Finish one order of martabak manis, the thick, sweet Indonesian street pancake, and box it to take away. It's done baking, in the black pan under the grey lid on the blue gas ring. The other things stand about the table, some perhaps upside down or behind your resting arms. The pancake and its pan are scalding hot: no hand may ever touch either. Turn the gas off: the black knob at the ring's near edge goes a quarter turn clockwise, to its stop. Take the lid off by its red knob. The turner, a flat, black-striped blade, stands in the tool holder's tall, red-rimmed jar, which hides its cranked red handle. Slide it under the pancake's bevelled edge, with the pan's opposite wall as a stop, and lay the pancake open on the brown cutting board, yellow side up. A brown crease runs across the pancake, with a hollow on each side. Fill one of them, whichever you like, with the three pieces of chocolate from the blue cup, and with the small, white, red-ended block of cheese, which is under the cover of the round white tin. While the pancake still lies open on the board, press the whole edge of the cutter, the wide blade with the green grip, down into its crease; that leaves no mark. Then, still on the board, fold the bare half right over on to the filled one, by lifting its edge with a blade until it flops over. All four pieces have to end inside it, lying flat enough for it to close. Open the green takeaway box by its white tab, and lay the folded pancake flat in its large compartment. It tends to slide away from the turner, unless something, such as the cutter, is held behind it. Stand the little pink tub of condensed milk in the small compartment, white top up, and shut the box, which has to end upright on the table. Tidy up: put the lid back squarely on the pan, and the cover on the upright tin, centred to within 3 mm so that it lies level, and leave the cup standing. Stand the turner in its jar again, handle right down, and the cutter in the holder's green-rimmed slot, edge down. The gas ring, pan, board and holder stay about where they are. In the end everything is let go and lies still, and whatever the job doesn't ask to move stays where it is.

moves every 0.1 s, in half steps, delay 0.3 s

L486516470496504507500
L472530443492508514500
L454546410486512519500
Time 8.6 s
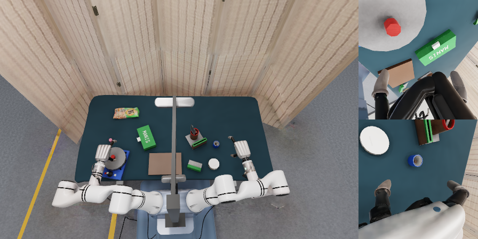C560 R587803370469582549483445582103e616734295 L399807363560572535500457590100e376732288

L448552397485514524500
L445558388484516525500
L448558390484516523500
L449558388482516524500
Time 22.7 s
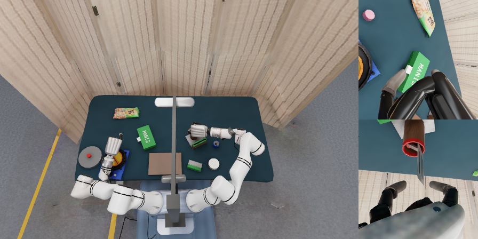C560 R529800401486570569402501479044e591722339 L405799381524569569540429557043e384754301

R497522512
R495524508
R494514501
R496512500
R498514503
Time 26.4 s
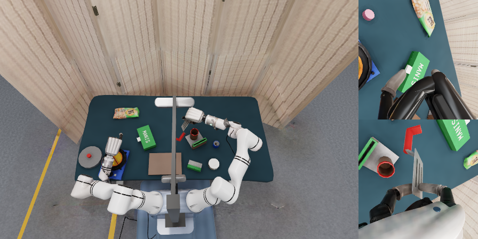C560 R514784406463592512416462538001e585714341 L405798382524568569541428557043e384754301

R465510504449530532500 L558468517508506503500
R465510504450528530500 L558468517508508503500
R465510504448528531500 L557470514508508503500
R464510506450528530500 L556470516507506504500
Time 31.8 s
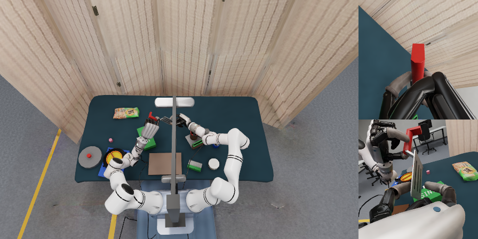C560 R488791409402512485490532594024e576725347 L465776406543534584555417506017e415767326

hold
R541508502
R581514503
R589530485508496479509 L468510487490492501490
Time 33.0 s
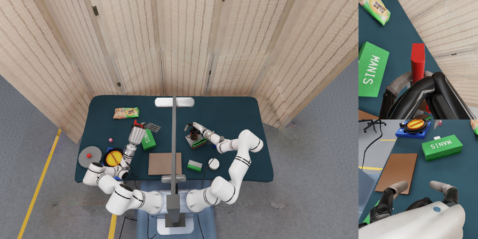C560 R520807390428565477480512597045e587715340 L436784394521560577551426544017e391753314

R588548430528482447513 L381534452464472506490
R593558433527482446516 L381532452466472505490
R596566437528480444512 L381532452466470505490
R592562428528480444516 L380532454464470506490
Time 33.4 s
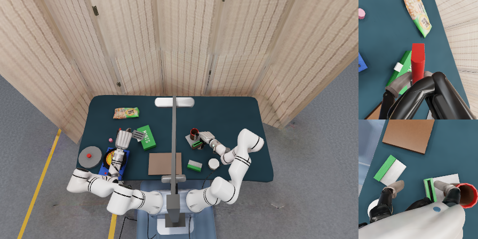C560 R538818376466593486466502594062e587715340 L412791385505578562541442570017e381740304

R584556418527480446513 L381532452464472506490
R567538426523484455513 L381530452465472507490
R552526436519488465509 L381532452466472505490
R526510466511494483506 L383530453465472504490
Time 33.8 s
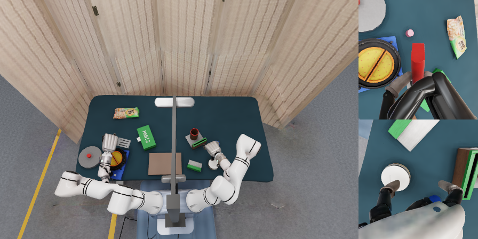C560 R558830362510599506451500587079e590731339 L388798375492591540525463589017e378727298

R506504487 L380530454464472506490
L400522464471478505490
L417520470476482504490
L457510485486490503490
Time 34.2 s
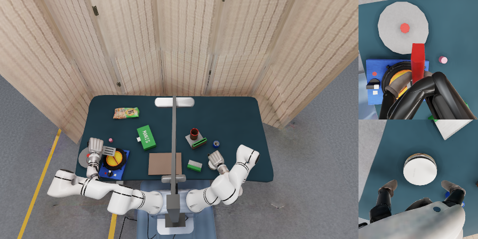C560 R565833354525596514446501584085e593745335 L363805365485598513506488599017e379715297

L488502497
L502500504
hold
hold
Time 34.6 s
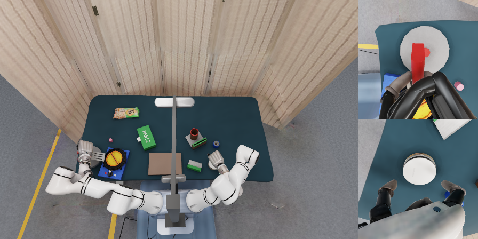C560 R564833354525596515446501584085e593745335 L353808361482598501497498600017e380710298

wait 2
L503510502497500501490
L504522500496498502490
L514534500
L522538499497498501490
L513536501497498486490
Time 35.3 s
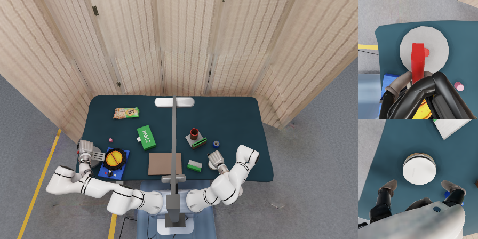C560 R564833354525596515446501584085e593745335 L353809361481598499497500600017e380712299

L506534501499498471490
L494530499499500471490
L493530496499502471490
L500532496499502471490
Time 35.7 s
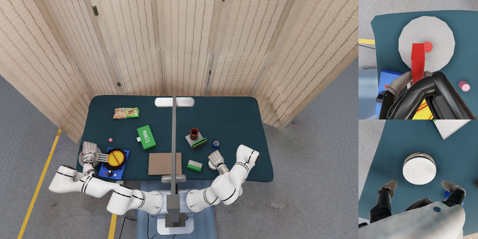C560 R564833354525596515446501584085e593745335 L356817362492600498495501600017e380716300

L508536495499502471490
L523530498499502476490
L534526498499502483490
L542520500500502486490
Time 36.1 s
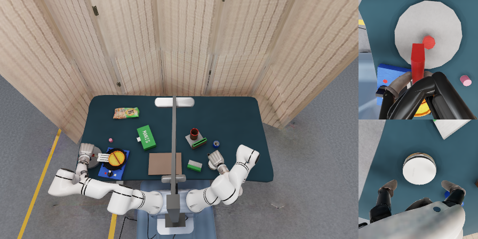C560 R564833354525596515446501584085e593745335 L356823361515599499495502600017e379718298

L542516500501500487490
L544512501500500488490
L542510500501500491490
L527506502
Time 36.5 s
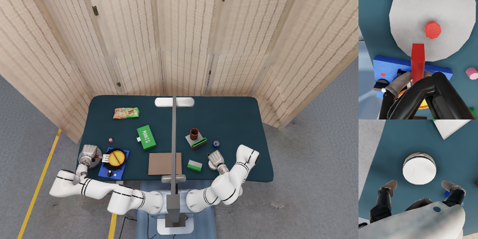C560 R564833354525596515446501584085e593745335 L363827361525597498497503600017e378721297

L512490503500500488490
L502476501500500481490
L490464501500502488490
L489464498500502493490
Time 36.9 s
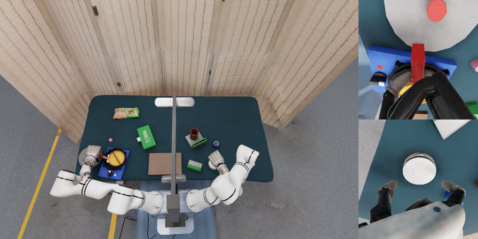C560 R564833354525596515446501584085e593745335 L369828361533594499496503600017e378721297

L494478499
L496492500
hold
hold
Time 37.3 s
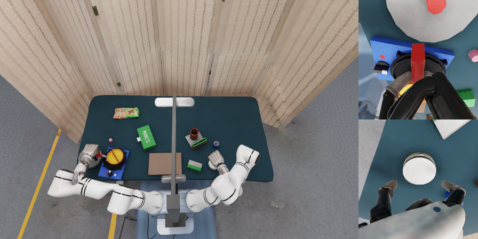C560 R564833354525596515446501584086e593745335 L368822361540592498497503600017e379717297

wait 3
L526500504500506500490
L550500510500512500490
L582500516501518498490
L598498521502522501490
L609498521500524500490
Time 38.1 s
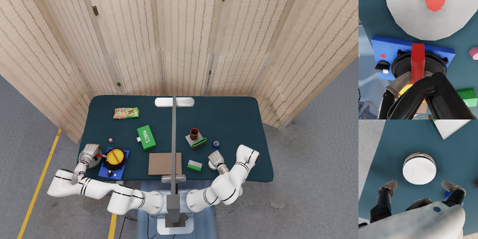C560 R564833354525596515446501584086e593745335 L373822361539592496502503600017e379716298

L609498521501524498490
L597498518501520498490
L587500516501516498490
L585500515500518500490
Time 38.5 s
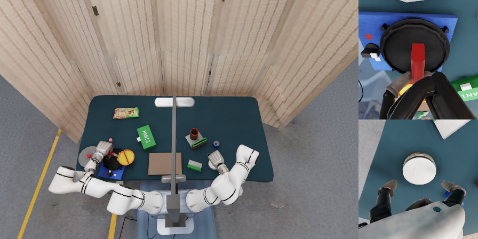C560 R564833354525596515446501584086e593745335 L393821365536593491519503598017e380715301

L589502515500520500490
L594502516500520500490
L597502515499520497490
L595502514499520497490
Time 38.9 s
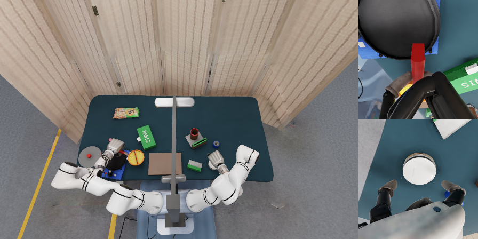C560 R564833354525596515446501584086e593745335 L410821368533593487532502595017e382716306

L588502514500520500490
L586504513498518499490
L584506512498516499490
L602514514500522500490
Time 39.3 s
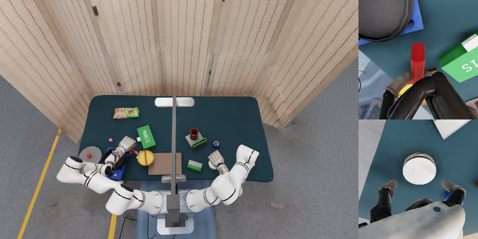C560 R564833354525596515446501584086e593745335 L427822371530594482545503589017e385719313

L623522518500528500490
L618528515498526499490
L603530512498522499490
L577526501507514507490
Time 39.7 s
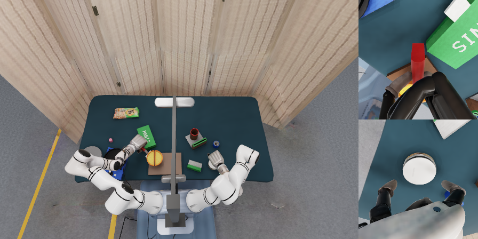C560 R564833354525596515446501584086e593745335 L446824375526594478558503582017e391723323

L561518489514510516490
L543506480518502521490
L532492482521500523490
L509486496517500518490
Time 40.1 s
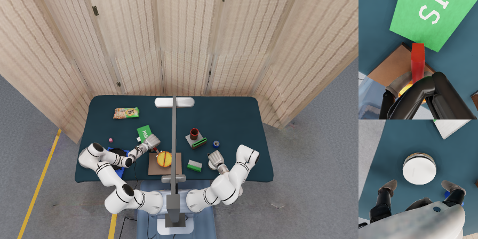C560 R564833354525596515446501584086e593745335 L462829376517597481567503575017e401730333

L494486510513500513490
L473488525510498511490
L469492528504500505490
L458494533
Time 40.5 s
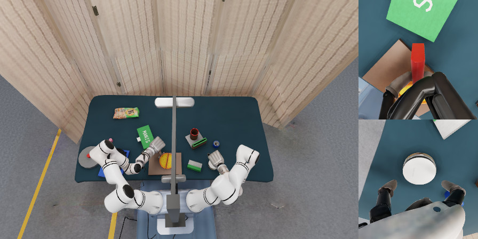C560 R564833354525596515446501584086e593745335 L463826376502600495566502575017e408732338

L455496535
L453498537
L455496538
L462482531495500497490
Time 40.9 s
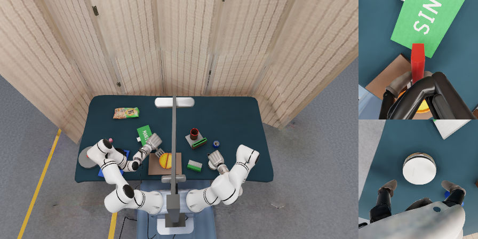C560 R564833354525596515446501584086e593745335 L456825382501600497566502575017e406728337

L468472525493500493490
L481478516
L490494505
hold
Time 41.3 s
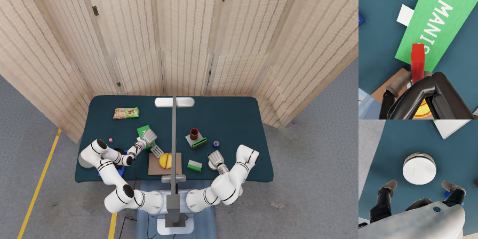C560 R564833354525596515446501584086e593745335 L449822389504600493566502575017e403723334

hold
hold
L490512463493492489490
L478524430489486476490
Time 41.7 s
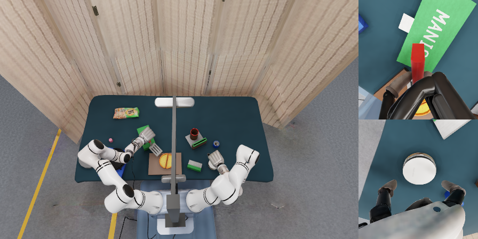C560 R564833354525596515446501584086e593745335 L448821390504600494566502575017e399722331

L462538394484478469490
L454542377483472463490
L452548364480470460490
L452548364480472460490
L467554402485480474490
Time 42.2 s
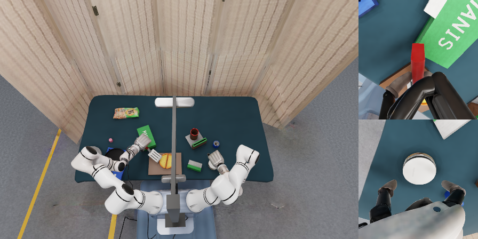C560 R564833354525596515446501584086e593745335 L442827371528595486555497584017e390728321

L479558442491488488490
L498538477496494491490
L499524490
L504508498
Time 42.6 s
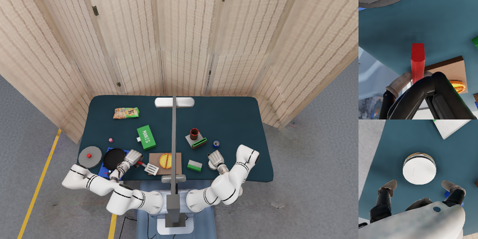C560 R564833354525596515446501584086e593745335 L435837351549585482540496591017e382737308

L502504497
hold
hold
hold
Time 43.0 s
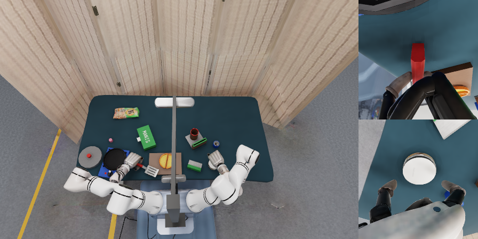C560 R564833354525596515446501584086e593745335 L435840350550585482540496592017e382741306

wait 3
L501500498500500500527
L501500498500500500527
L500500500500502500518
L500500500500502500505
hold
hold
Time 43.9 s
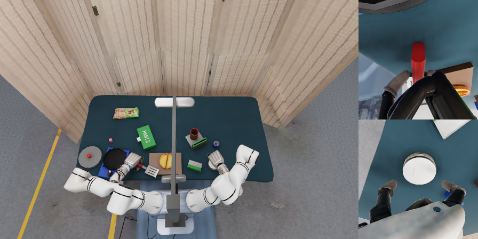C560 R564833354525596515446501584086e593745335 L435840350550584482540496592033e382742306

hold
L499476502
L500452500
L486438508498476487495
L473436514497452475495
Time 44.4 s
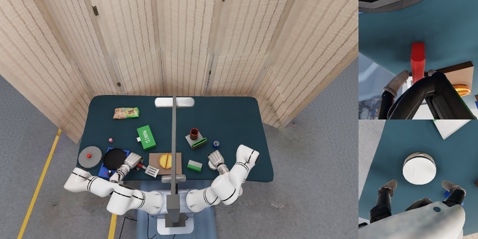C560 R564833354525596515446501584086e593745335 L436838350550584482540496591033e381740305

L463458548497442470489
L465482582497444470490
L469502610499446471488
L472512624497448470492
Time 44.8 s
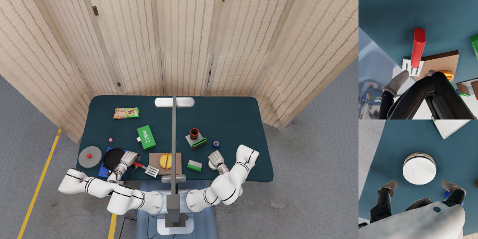C560 R564833354525596515446501584086e593745335 L432827354565576495514494599029e380736303

L477532627498456473493
L482550628499464478500
L490554607499474483500
L497546588498482487500
